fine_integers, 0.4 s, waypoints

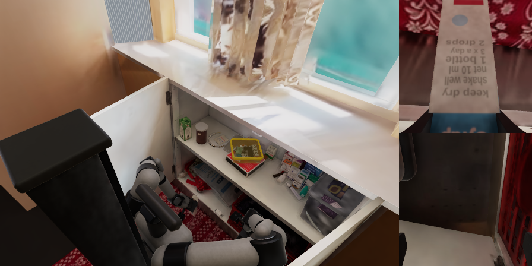R 319 -185 -109, 4 0 -100, 100 -1 4, 89. L 362 240 -382, 51 9 -86, -19 98 0, 38. Camera -156 -319 934, 53 52 -67, 71 -71 1
31895,-18470,-10888,22092,21874,463,8890,36167,24042,-38183,-2428,25892,641,3813

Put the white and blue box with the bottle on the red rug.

31895,-18470,-10888,22092,21874,463,8890,36625,24022,-39198,-2453,25752,614,3130
